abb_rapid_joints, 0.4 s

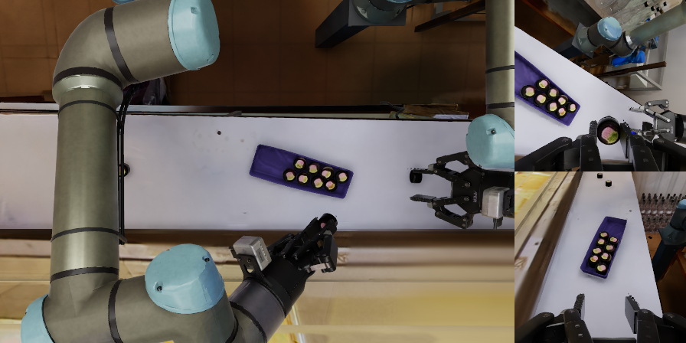R joints -86 -99 93 -86 -133 -89, -433 -301 125, -6 68 -73, 100 5 -4, 48. L joints 282 -61 25 -38 -50 -15, -483 -99 235, 35 -59 -72, 24 -69 68, 29. Camera -253 1 848, -21 1 -98, 0 -100 -1
T_ROB_R: MoveAbsJ [-86.4,-98.9,92.6,-86.2,-133.0,-88.6], vmax, fine, tool0;
T_ROB_R: g_MoveTo 48.4;
T_ROB_L: MoveAbsJ [282.4,-61.0,24.7,-37.7,-49.8,-14.9], vmax, fine, tool0;
T_ROB_L: g_MoveTo 28.7;

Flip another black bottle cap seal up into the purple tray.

T_ROB_R: MoveAbsJ [-81.4,-92.5,92.6,-82.5,-129.5,-76.5], vmax, fine, tool0;
T_ROB_R: g_MoveTo 48.2;
T_ROB_L: g_MoveTo 0.0;
